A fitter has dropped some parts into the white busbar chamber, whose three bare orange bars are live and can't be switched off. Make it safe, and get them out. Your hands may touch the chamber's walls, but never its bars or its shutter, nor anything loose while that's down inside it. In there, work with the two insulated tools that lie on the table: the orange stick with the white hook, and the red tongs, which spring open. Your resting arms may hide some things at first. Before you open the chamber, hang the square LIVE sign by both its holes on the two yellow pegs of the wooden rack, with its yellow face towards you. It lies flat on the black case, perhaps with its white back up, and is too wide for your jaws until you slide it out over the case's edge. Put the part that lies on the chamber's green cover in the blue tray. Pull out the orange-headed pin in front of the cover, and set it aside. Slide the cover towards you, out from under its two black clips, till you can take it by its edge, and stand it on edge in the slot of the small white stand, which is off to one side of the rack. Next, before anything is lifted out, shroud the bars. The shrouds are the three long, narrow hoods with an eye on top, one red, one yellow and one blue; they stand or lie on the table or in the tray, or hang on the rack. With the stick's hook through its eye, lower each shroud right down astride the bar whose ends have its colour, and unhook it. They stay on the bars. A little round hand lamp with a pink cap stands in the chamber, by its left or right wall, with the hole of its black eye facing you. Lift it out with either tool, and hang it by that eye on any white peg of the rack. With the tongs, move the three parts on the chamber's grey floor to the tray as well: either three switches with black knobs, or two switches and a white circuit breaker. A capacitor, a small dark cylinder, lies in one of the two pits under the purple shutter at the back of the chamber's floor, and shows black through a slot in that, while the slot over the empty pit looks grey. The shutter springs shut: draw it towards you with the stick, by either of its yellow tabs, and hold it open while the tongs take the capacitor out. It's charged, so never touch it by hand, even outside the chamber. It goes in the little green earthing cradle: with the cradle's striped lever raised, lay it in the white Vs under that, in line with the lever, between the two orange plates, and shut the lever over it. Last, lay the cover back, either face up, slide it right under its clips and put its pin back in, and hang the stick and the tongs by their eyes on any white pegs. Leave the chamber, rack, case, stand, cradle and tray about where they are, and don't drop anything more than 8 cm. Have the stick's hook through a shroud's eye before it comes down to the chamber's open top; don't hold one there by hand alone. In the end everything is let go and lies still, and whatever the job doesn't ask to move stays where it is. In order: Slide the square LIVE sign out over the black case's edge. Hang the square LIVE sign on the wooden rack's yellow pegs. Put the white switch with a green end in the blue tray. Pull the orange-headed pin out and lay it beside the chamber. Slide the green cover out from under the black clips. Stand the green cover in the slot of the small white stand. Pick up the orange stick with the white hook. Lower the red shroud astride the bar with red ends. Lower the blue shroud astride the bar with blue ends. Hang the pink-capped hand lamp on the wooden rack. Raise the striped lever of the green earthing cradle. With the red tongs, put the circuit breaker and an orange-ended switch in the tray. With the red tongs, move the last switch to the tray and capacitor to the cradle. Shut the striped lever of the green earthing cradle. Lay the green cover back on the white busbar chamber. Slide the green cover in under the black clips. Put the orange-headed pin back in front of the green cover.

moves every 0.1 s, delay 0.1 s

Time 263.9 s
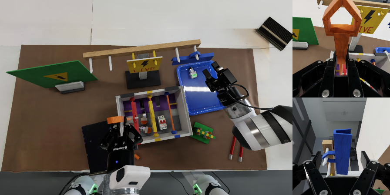C581 R568629304448500585500600500075e605576147 L484620250490558581598492518020e428590097

R500497495 L499498498
R500497495
R500497495
R501497495
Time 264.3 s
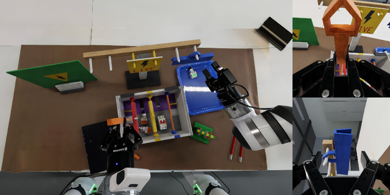C581 R568628304448500585500600500075e605576146 L484619249489557581598492518020e428590096

R501497495
R501498495
R501499495
R501501496
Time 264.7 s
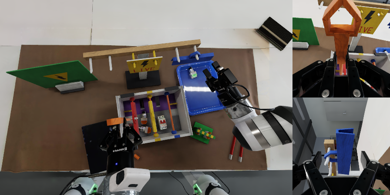C581 R568627304448500585500600500075e605576146 L484619249489557581598492518020e428590096

R501502497
R500502498
hold
hold
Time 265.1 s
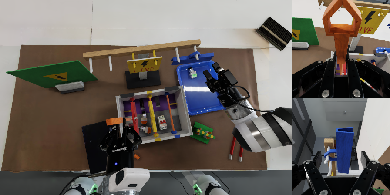C581 R568628303448500585500600500075e605576145 L484619249489557581598492518020e428590096

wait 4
L501503500
L501505500
L501506500
L501507500
L502507500
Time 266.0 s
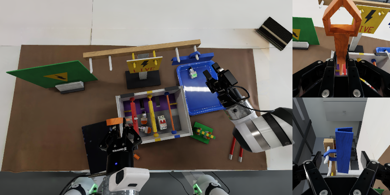C581 R568628303448500585500600500075e605576145 L484620249489558581598493518020e428590096

L502507501
L503507501
L503507501
L504507501
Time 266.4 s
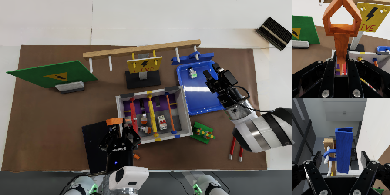C581 R568628303448500585500600500075e605576145 L483622249489558581598493519020e427590096

L504507501
L504507501
L504508501
L504509501
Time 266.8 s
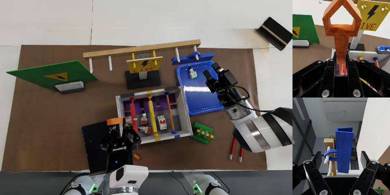C581 R568628303448500585500600500075e605576145 L483624249489559580598493518020e428590096

L504510502
L504509502
L503509502
L503509502
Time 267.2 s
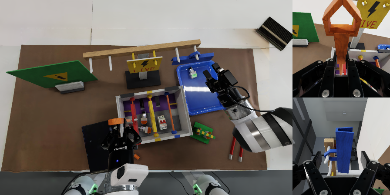C581 R568628303448500585500600500075e605576145 L484627248489559580598493518020e428591096

L502508503
L502508503
L502508503
L502507504
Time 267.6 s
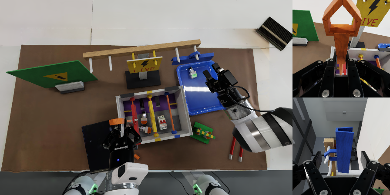C581 R568628303448500585500600500075e605576145 L484630248490559580598493518020e428591096

L502508504
L501508504
L501507505
L501508505
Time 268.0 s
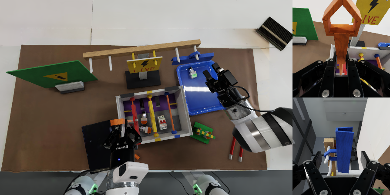C581 R568628303448500585500600500075e605576145 L484632248490559580598492518020e428591096

L501508505
L501507505
L500507505
L500507505
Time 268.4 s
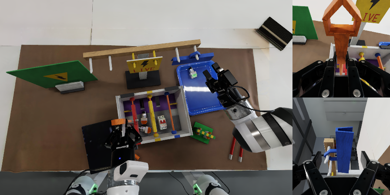C581 R568628303448500585500600500075e605576145 L484634248490559580598492518020e429591096

L500505505
L500506505
L500506505503499500490
L500506505
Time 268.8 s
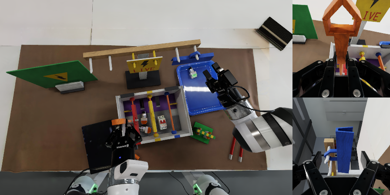C581 R568628303448500585500600500075e605576145 L484636248490559580598492518020e429591096

L500500500500500500490
L500500500
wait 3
L499498500
L499496500
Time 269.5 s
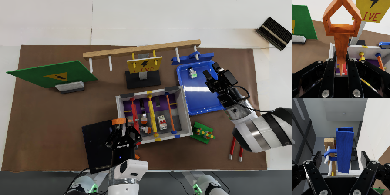C581 R568628303448500585500600500075e605576145 L484636248490559580598492517020e429591096

L496496499
L494496499
L493497498
L491498498
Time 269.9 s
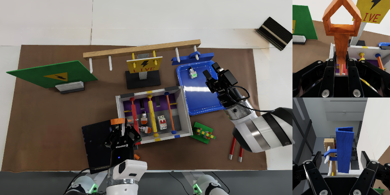C581 R568628303448500585500600500075e605576145 L483635248491559580598491518020e428591096

L490500497
L489500497
L489499497
L488498497
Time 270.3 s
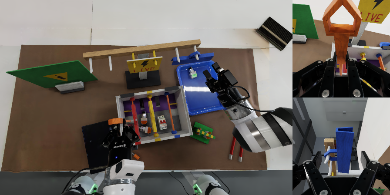C581 R568628303448500585500600500075e605576145 L481635248491560580598491518020e427591096

L488497497
L488496496
L488496496
L488495496502501502490
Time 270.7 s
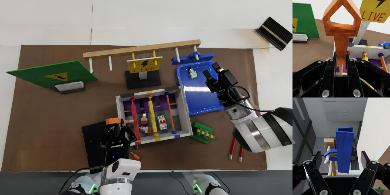C581 R568628303448500585500600500075e605576145 L479636248491561579598491519020e426590095

L490495496503501502490
L492495497503501502490
L494495497503501502490
L496495498502501502490
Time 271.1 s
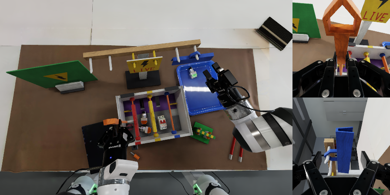C581 R568628303448500585500600500075e605576145 L477636247490560579598491519020e425591094

L496495498502501502490
L497495498
L497496498
L497497499
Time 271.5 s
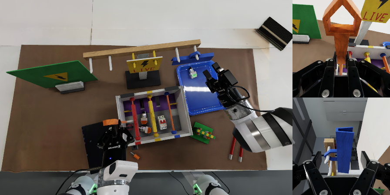C581 R568628303448500585500600500075e605576145 L477635247490560580598492518020e425591093

L498498499
hold
hold
L501501502
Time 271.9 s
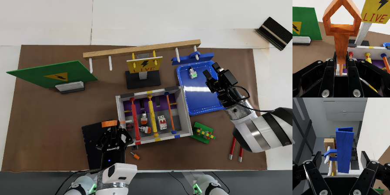C581 R568628303448500585500600500075e605576145 L476634246490558581598493518020e425592092

L501501502
L501501502
L501501502
L502501501
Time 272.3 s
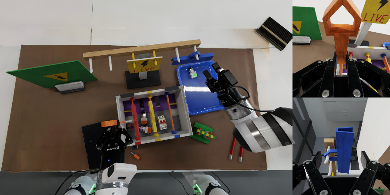C581 R568628303448500585500600500075e605576145 L476634247490559580598493518020e425593092

L502501501
L502501501
L502501501
L502501501
L502501501
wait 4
R497500506 L502494501
R494500511 L502488501
R492500516 L501482501
R491501519 L499479500
R492502518 L498473500
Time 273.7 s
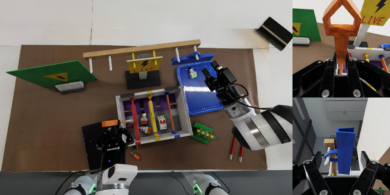C581 R566627305447500585500600500075e605576147 L477631247490558581598492517020e426593092

R493502517 L498469499
R494502515 L499463498498500500490
R494501514 L499460497
R493500513 L500466496
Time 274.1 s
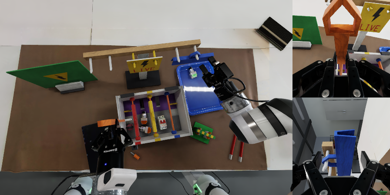C581 R564628310447500585499600499075e606577152 L476620248490557582598492518020e425592092

R493500513 L500474496
R493500512 L500487496497501499490
R493501511 L500496497497501499490
R495501508 L500501498497501500490
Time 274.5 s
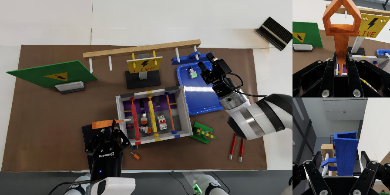C581 R562627313447500585498600499075e606577155 L476613247490556582598492517020e424592092

R496502505 L500503498497500500490
R498501502501501498460 L500503498497500500490
R498501501501501498460 L500502497497500500490
R498501500501501498460 L501501498
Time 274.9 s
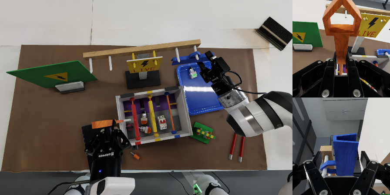C581 R562628314447500585498600499059e606578157 L476613247490557581598492518020e423591093

R498501500502501498460
R498500500501501498460
R498500500501500499462
R499500500500500499462
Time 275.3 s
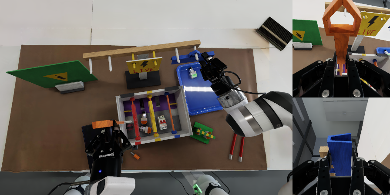C581 R561628314448500585499600500037e606578157 L477613247491559580598491517020e422591093

R499500500500500499462
hold
hold
hold
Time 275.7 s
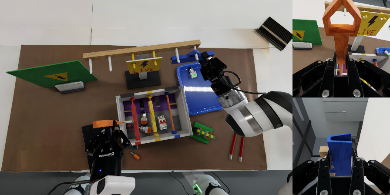C581 R561627314448500586500600500037e606578157 L477614247491559580598491517020e422590094

hold
hold
hold
hold
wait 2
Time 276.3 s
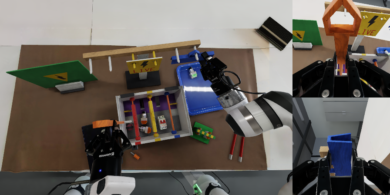C581 R561628314448500586500600500037e606578157 L477613247491559580598492517020e422590094

R501499500
R502498500
R504497500
R505495500
R505495498
R505495495
R505495493
R506495490
R506495488
R506495486
R506494483
R506494481
R507493479
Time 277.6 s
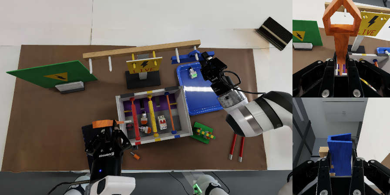C581 R562628314448501586500600499037e606578157 L477613247491559580598492517020e422590094

R507493477
R507493476
R507492476
R506492476
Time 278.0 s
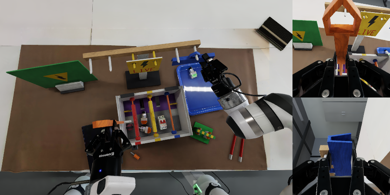C581 R562628312449501586501600499037e606577155 L477613247491559580598492517020e422590094

R506492476
R506492476
R507492475
R507492475
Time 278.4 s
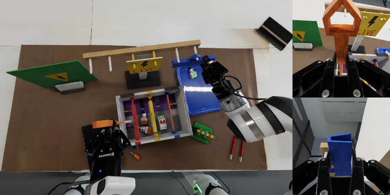C581 R563628310449501586502600499037e605577153 L477613247491559580598492517020e422590094

R506493474
R505493475
R505493474
R505493474501499503490
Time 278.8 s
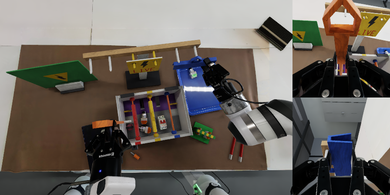C581 R563627308449502586503600499037e605576150 L477613247490559580598492517020e422591094

R504493476501499503490
R504493479501499503490
R503493482501499503490
R503493484500499503490
